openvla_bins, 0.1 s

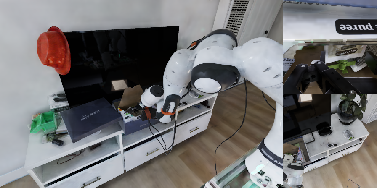R -34 120 992, -34 41 85, -85 25 -46, 70. Camera 1229, 1 -85 -53

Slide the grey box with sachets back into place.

131 119 120 127 128 128 205
